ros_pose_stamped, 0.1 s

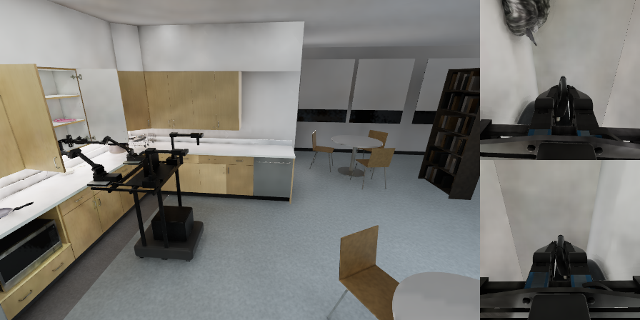R 774 -180 441, 100 -8 5, 5 -2 -100, 13. L 779 177 439, 100 7 4, -4 0 100, 15. Camera -1610 2239 1136, 10 -94 -33, -99 -11 0
right_pose: {position: {x: 0.7742, y: -0.1801, z: 0.4414}, orientation: {x: -0.472, y: 0.501, z: -0.535, w: 0.489}}
right_gripper: {position: 0.0132}
left_pose: {position: {x: 0.7795, y: 0.1766, z: 0.4387}, orientation: {x: 0.473, y: 0.507, z: 0.525, w: 0.494}}
left_gripper: {position: 0.0147}

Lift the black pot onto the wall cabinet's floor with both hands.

right_pose: {position: {x: 0.7739, y: -0.1785, z: 0.4389}, orientation: {x: -0.472, y: 0.506, z: -0.531, w: 0.489}}
right_gripper: {position: 0.0519}
left_pose: {position: {x: 0.7793, y: 0.1761, z: 0.4389}, orientation: {x: 0.471, y: 0.509, z: 0.524, w: 0.495}}
left_gripper: {position: 0.0535}
